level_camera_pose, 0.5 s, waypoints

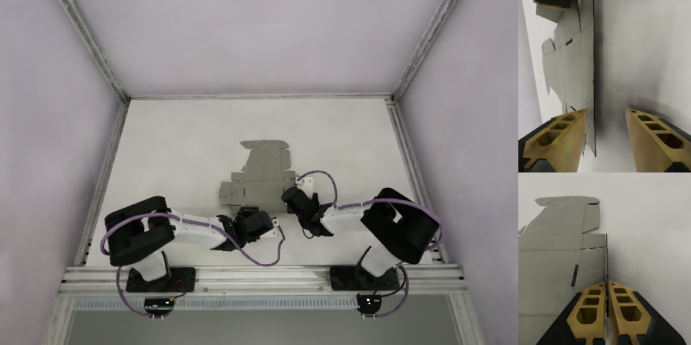R 135 923 432, -3 66 75, 100 2 3, 1. L -19 926 347, 23 76 60, 4 61 -79, 49. Camera 955, 0 87 49, 100 0 0
R534731358497566575600502503001 L495732337523576560504561421049

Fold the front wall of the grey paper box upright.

R534730359496569572600503502000 L495734337522577560502561421048
